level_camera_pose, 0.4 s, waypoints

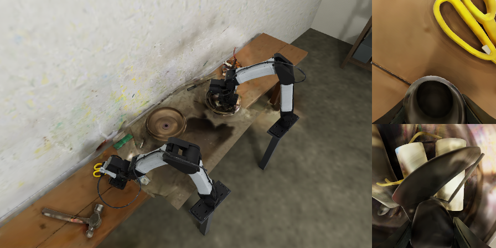R 232 1127 970, 7 97 21, 95 0 -32, 36. L -332 1150 524, -55 82 15, 27 0 96, 44. Camera 1182, 0 80 60, 100 0 0
R558782493507597521595500468036 L417788381445582515527500596044

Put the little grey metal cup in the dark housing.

R559781494508597524595500468047 L417788381445582515527500596040
